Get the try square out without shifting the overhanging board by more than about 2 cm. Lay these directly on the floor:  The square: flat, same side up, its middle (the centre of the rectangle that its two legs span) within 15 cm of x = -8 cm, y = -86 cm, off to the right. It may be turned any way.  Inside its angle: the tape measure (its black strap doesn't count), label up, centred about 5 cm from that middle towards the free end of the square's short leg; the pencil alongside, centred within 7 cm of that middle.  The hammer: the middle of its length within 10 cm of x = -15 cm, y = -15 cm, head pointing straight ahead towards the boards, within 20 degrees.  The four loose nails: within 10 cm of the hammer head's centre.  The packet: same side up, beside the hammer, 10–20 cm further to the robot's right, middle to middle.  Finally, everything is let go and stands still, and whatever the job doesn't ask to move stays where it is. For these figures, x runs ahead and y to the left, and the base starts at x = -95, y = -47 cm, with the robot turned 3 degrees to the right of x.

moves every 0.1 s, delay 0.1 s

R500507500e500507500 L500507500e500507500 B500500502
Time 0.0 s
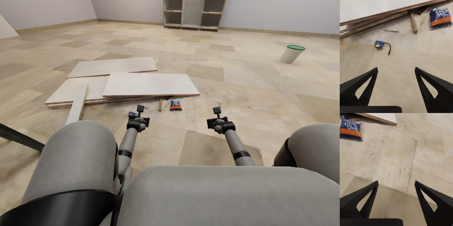C547 R588660382515566573598478500089e576606265 L449659383490567573598518497089e456606266

R499513500e500514500 L499515499e500514500
R499519500e500520500 L499521499e500519500
R499521500e500522500 L500523500e500521500
R499521501e500522500 L500523500e500522500
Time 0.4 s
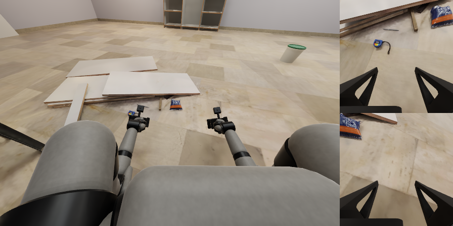C547 R588660382515566573598478500089e576605265 L449659383490567573598518497090e456606266

R499521501e500522500 L500523500e500522500
R499521501e500522500 L501523499e500522500
R499522500e500522500 L501523499e500522500
R499516500e500517500 L500517499e500516500
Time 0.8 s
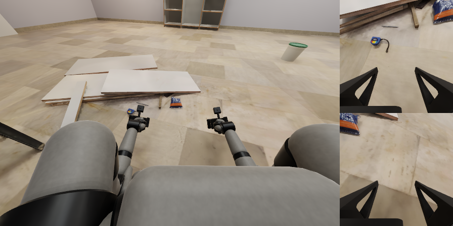C547 R588660382515566573598478500089e576605265 L449659383490567573598518497090e456605266

R499510500e500511500 L499511500e500510500
R499505501e500507500 L500506500e500506500
R499503501e500506500 L501505500e499506500
R499502501e501506499 L500504500e499506500
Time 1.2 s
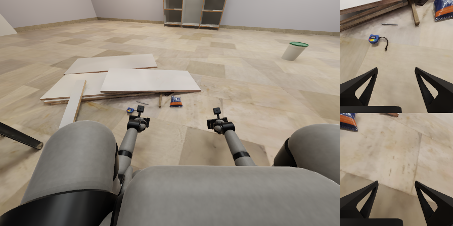C547 R588661381515567573598478500089e576605265 L449660383490567573598518497090e456606266

R499503501e501506499 L499506500e499506500
R499503501e501505500 L499504500e499505500
R499502501e501505500 L500504499e499505500
R499503500e501506499 L500504500e499506499
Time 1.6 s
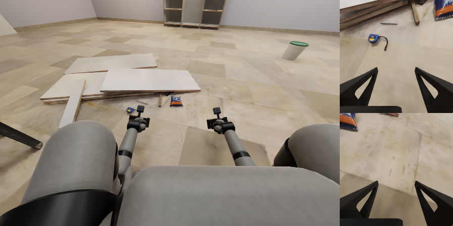C547 R588661381515567573598478500089e576605266 L449660383490567573598518497090e456606266

R499503501e501507499 L500504500e499506500
R499503502e501506500 L500506499e499506500
R499503501e501505500 L500505500e499505500
R499503500e501505499 L499504500e499505500
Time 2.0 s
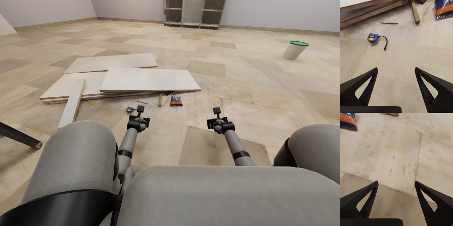C547 R588660381515567573598478500089e576605266 L449660383490567573598518497090e456606266

R499502501e501506499 L500504500e499505500
R499501501e501506499 L500503500e499505500
Re501504499 L500504499e499504500
Re501502500 L499502500e499502500
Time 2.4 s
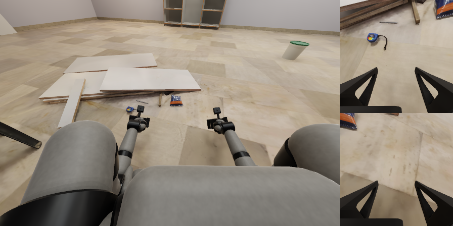C547 R588660382515567573598478500089e576605266 L449660383490567573598518497090e456606266

Re501501500 L498501500e499501500
Re501501500 L498501500e499501500
L498502499
hold
hold
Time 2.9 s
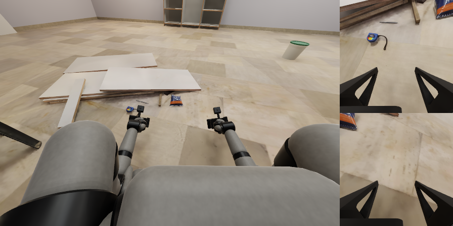C547 R588659382515566573598478500089e576605265 L449660383490567573598518497090e455606266

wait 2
R488502494496501502460 L497501494499505501500
R477503489492502503460 L494501488498509501500
R460502483489502505460 L489503479496514502500
R450505478486503506477 L489508472494518502500
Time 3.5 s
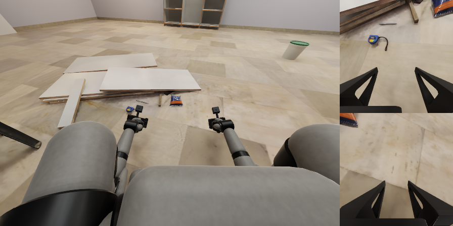C547 R583659379515572568598480500047e574606266 L447658381494567574597520489090e450604263

R447505476484504507493e463508503 L487508469493519503500
R448505476484504507500e457507505 L487507469494519503500
R447503477485504507500 L488504472495519502500
R446503476484504507500 L486505471495519503500
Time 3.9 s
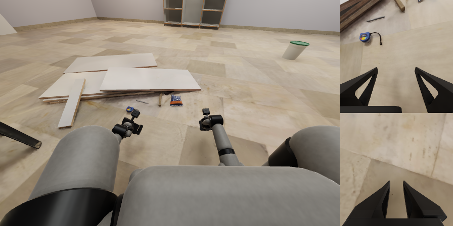C547 R564661369510587549599489498031e561608268 L442660370511574567590521462090e436599255

R450503477485504506500 L484504471495519503500
R452502479486503506500 L486504471495519503500
R462504482488502505500e460494506 L486505471494519503500
R472504486491502503500e466494504 L487504471494519502500
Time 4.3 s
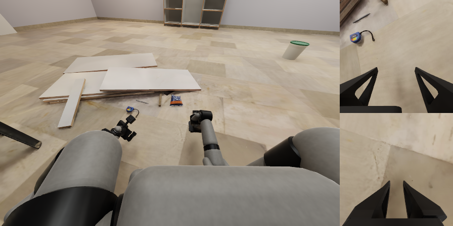C547 R544662360505596528600496495031e546606271 L436661358526579556574521436090e424590249

R482502493496502503500 L486503471494519502500
R492503496 L485504471495519503500
R500503498 L485506470494519503500
R501503498 L484507469494518503500
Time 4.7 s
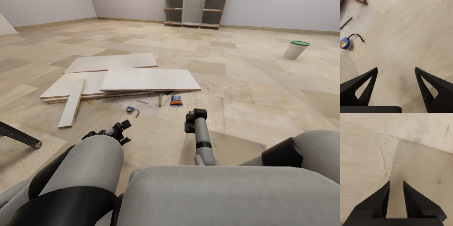C547 R539662359502597525600500494031e540605272 L432661348537583542553519417090e417581246

R501502499 L484505470494519503500
R501502499e492499500 L484504471494519503500
Re492499500 L484504471494519503500
R495502499 L483504471495519503500
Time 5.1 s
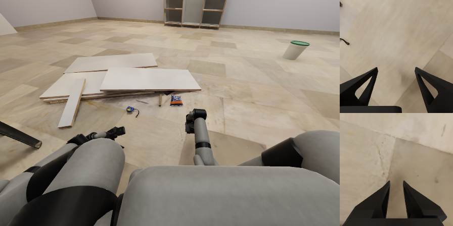C547 R541662358504597525600497493031e539605271 L427662338543586528532514406090e413575246

R496500500 L483504471495518503500
L484505471494518503500
L485504471494519503500
L485503472494519503500
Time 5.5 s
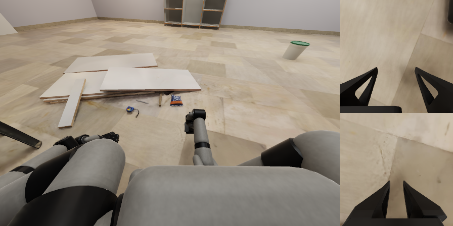C547 R540662358503597524600498493031e538605271 L421663326545589510506509401090e411572247

L485501476496518503500
L485501477496518503500
L490502481496514502500
L494502488497510501500
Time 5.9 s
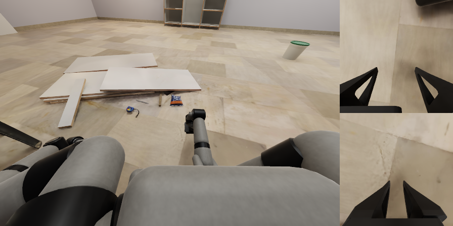C547 R540662358503597524600499493031e538605271 L415664316541591494480502402090e411570249

L499501495499505500500
L500502498
L501502499
L502502499
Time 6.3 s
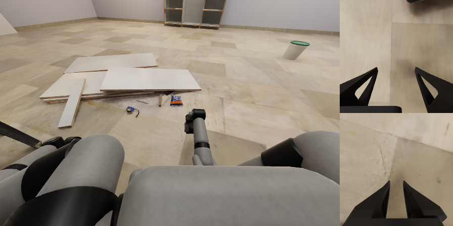C547 R539662358503597524600499493031e538605272 L413664314540591490474500403090e411570250

L501502499
L501501500
hold
L501502499
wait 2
B505500500
B510501500
B515501500
B518502500
B519502500
B519502500
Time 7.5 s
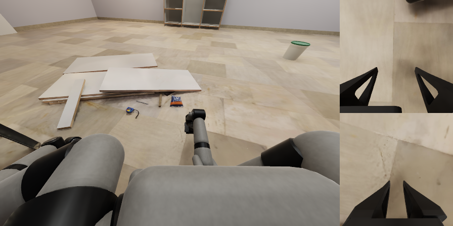C547 R539662358503597524600499493031e538605271 L413664314540591490474500403090e411570250

B519502500
B519502500
B519502500
B519502500
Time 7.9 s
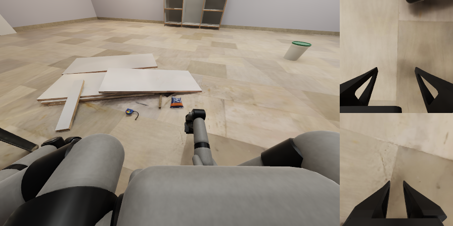C547 R539662358503597524600499493031e538605271 L413664314540591490474500403090e411570250

B519502500
B519502500
B519503500
B519503500
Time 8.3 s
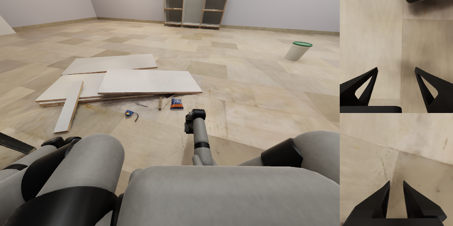C547 R539662358503597524600499493031e538605271 L413664314540591490474500403090e411570250

B519503500
B519502500
B519502500
B519502500
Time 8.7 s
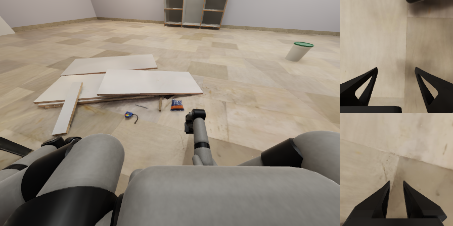C547 R539662358503597524600499493031e538605271 L413664314540591490474500403090e411570250

B519502500
B519502500
B519502500
B519502500
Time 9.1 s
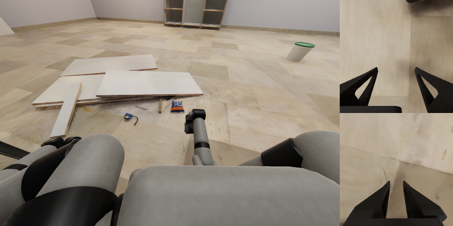C547 R539662358503597524600499493031e538605271 L413664314540591490474500403090e411570250

B519502500
B519502500
B519503500
B519503500
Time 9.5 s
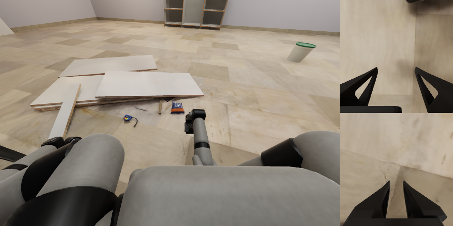C547 R539662358503597524600499493031e538605271 L413664314540591490474500403090e411571250

B519503500
B519502500
B519502500
B519502500
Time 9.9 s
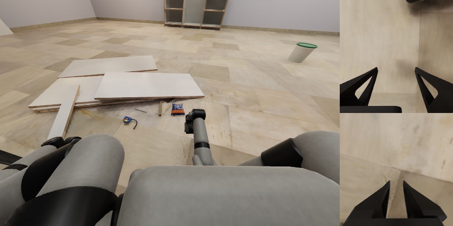C547 R539662358503597524600499493031e538605271 L413664314540591490474500403090e411571250

B519502500
B519502500
B519502500
B519502500
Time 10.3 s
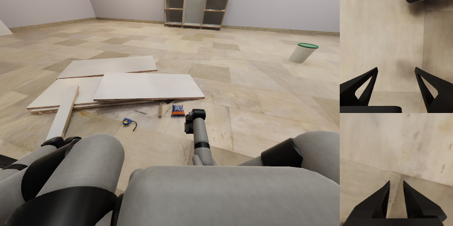C547 R539662358503597524600499493031e538605271 L413664314540591490474500403090e411571250

B519502500
B519502500
B519503500
B519503500
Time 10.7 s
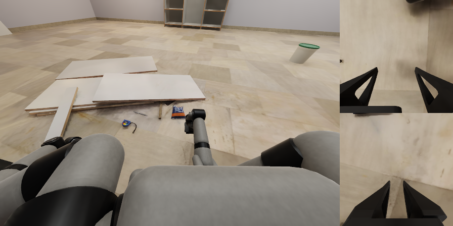C547 R539662358503597524600499493031e538605271 L413664314540591490474500403090e411571250

B519503500
B519502500
B519502500
B519502500
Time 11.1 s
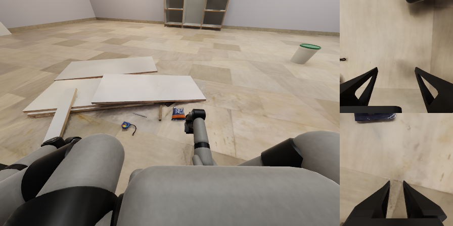C547 R539662358503597524600499493031e538605271 L413664314540591490474500403090e411571250

B519502500
B519502500
B519502500
B519502500
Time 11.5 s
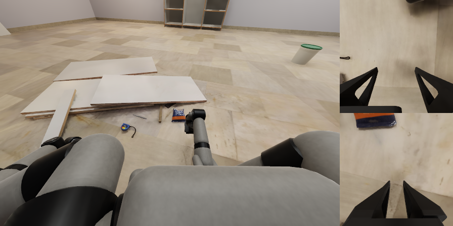C547 R539662358503597524600499493031e538605271 L413664314540591490474500403090e411571250

B519502500
B519503500
B519503500
B519503500
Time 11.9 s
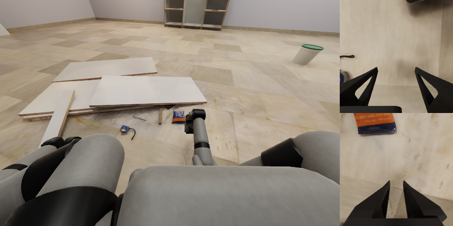C547 R539662358503597524600499493031e538605271 L413664314540591490474500403090e411571250

B519502500
B519502500
B519502500
B519502500
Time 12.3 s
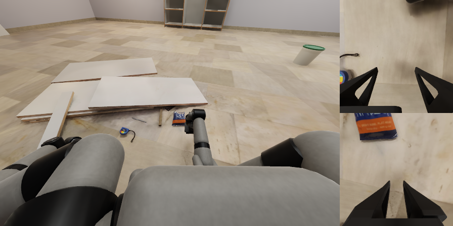C547 R539662358503597524600499493031e538605271 L413664314540591490474500403090e411571250

B519502500
B519502500
B519502500
B519502500
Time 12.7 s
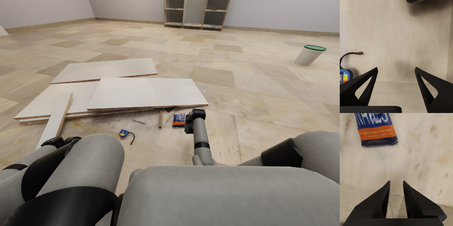C547 R539662358503597524600499493031e538605271 L413664314540591490474500403090e411571250

B519502500
B519503500
B519503500
B519503500
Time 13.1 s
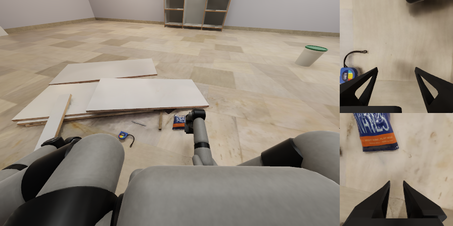C547 R539662358503597524600499493031e538605271 L413664314540591490474500403090e411570250

B519502500
B519502500
B519502500
B519502500
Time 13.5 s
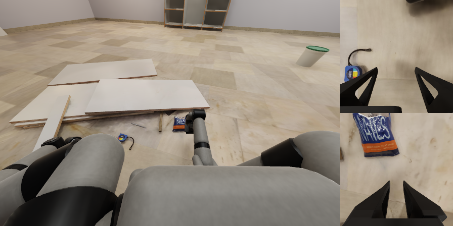C547 R539662358503597524600499493031e538605271 L413664314540591490474500403090e411570250

B520502500
B520502500
B519502500
B519502500
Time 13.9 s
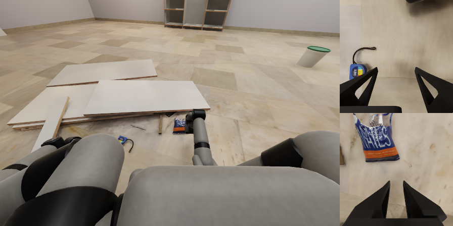C547 R539662358503597524600499493031e538605271 L413664314540591490474500403090e411570250

B519503500
B519503500
B519503500
B519502500
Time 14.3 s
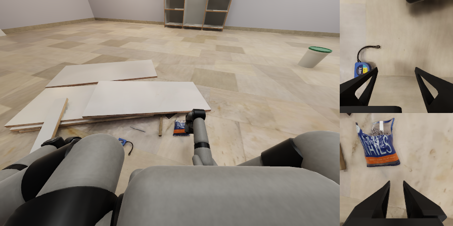C547 R539662358503597524600499493031e538605271 L413664314540591490474500403090e411570250

B519502500
B519502500
B519502500
B519502500
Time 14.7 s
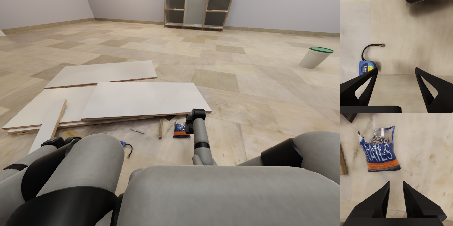C547 R539662358503597524600499493031e538605271 L413664314540591490474500403090e411570250

B519502500
B519502500
B519502500
B519502500
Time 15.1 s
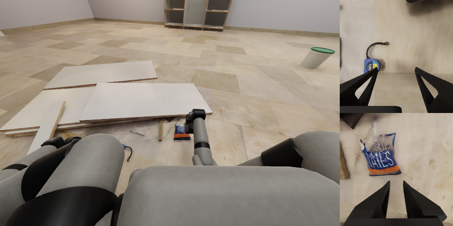C547 R539662358503597524600499493031e538605271 L413664314540591490474500403090e411571250

B519503500
B519503500
B519503500
B519502500
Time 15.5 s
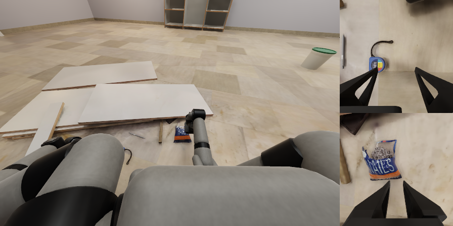C547 R539662358503597524600499493031e538605271 L413664314540591490474500403090e411571250

B519502500
B519502500
B519502500
B519502500
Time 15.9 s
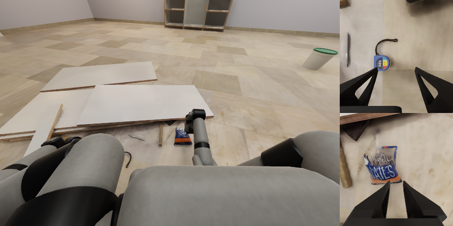C547 R539662358503597524600499493031e538605271 L413664314540591490474500403090e411571250

B519502500
B519502500
B519502500
B519502500
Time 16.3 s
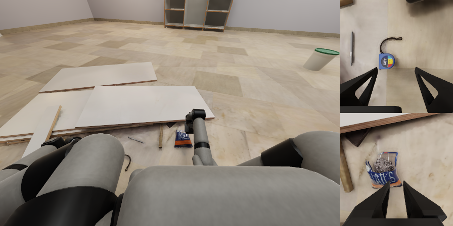C547 R539662358503597524600499493031e538605271 L413664314540591490474500403090e411571250

B519503500
B519503500
B514502500
B509502500
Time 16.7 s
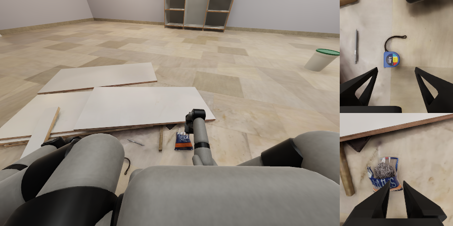C547 R539662358503597524600499493031e538605271 L413664314540591490474500403090e411571250

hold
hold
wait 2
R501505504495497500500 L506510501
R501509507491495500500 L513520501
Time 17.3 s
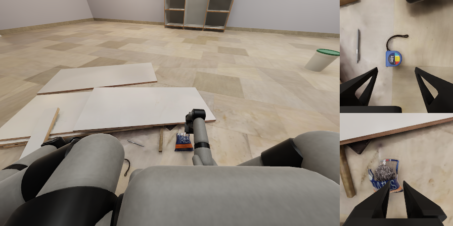C547 R539663358502597523600499494031e538604273 L414664314540591489474500404090e412572250

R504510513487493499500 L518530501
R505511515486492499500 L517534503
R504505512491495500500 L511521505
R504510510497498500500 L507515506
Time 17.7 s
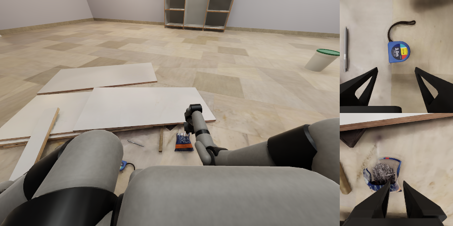C547 R539668361501600505600498504031e543596286 L419676313539591488474498403090e416579251

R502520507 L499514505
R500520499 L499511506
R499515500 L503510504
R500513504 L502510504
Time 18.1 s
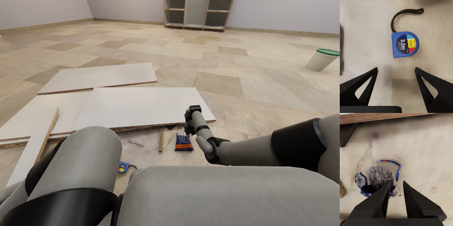C547 R540675361500600502600499505031e544591291 L420681314540591489474499403090e420584254

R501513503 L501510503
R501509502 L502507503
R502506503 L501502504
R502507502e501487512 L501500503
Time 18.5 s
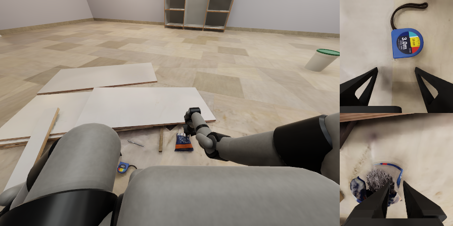C547 R539679362499600503600501505031e544588294 L420684314540591489474500403090e422586257

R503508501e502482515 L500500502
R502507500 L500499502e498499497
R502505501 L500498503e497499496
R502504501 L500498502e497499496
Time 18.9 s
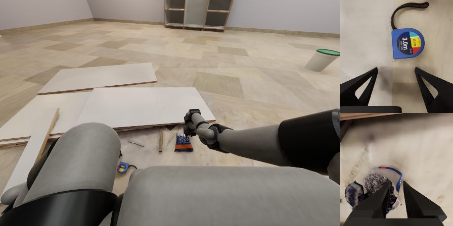C547 R539682363500600504600500505031e545583299 L420685314540591489474500403090e423586257

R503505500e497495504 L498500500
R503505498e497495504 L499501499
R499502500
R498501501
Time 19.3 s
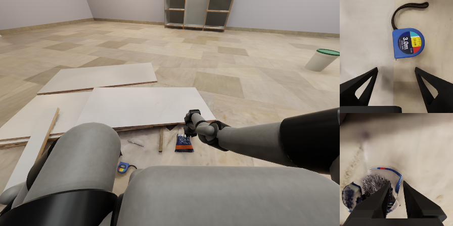C547 R541682362501600504600498504031e544581300 L420684314540591489473500404090e422586257

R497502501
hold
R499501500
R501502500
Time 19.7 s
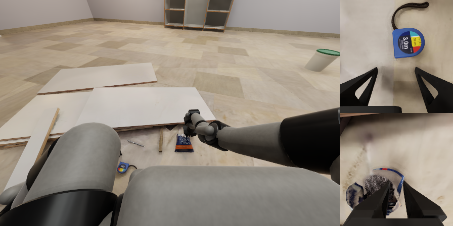C547 R540682363501600504600499505031e544581300 L420684314540591489473500404090e422586257

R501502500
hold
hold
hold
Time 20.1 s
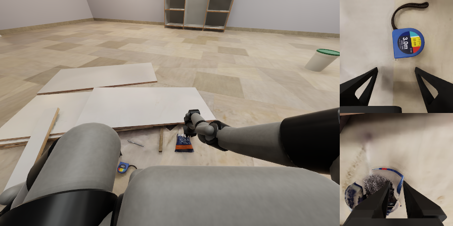C547 R540682363501600504600499505031e544581300 L420684314540591489473500404090e422586257

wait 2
L502499494500497499500
L504497488499494497500
L505498481498492495500
L503497480498492495500
